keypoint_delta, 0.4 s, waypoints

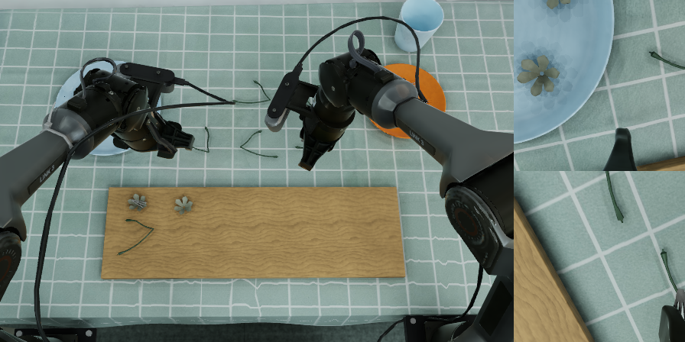R 105 784 331, -12 99 4, 42 2 91, 5. L -143 769 320, 7 98 16, 97 -3 -24, 43. Camera 847, 2 94 34, 100 -2 0

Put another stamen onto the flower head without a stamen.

R374487442504501501491500495 L451503555479504503491502432
